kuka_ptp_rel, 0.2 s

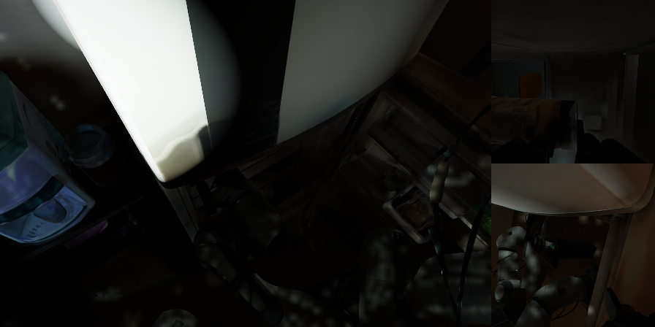R joints 58 -28 -81 -67 12 40 -38, 276 -456 499, -14 64 -75, 42 -65 -63, 89. L joints 44 -83 -103 -154 -45 186 -143, 499 19 154, 96 25 -16, 15 4 99, 26. Camera 16 62 906, 46 -16 -87, -33 -95 0

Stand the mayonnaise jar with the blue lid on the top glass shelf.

R: GRIP(89.2)
L: PTP_REL {A1 0.04, A2 -0.06, A3 -0.16, A4 0.04, A5 -0.03, A6 0.05, A7 -0.14}
L: GRIP(0.2)
